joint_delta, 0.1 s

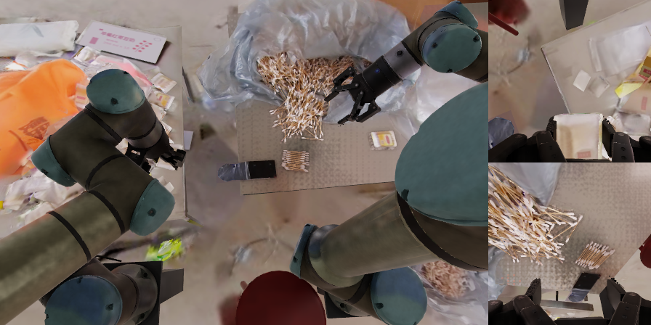R joints 61 -81 108 -89 -66 -142, 454 -275 148, -19 58 -80, -95 -30 1, 76. L joints 50 -106 136 -120 -91 -20, 330 191 116, -1 0 -100, 34 94 0, 51. Camera 79 5 762, 35 -3 -94, -4 -100 2

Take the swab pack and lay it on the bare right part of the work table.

R559500485516521518500 L445591427482500641460
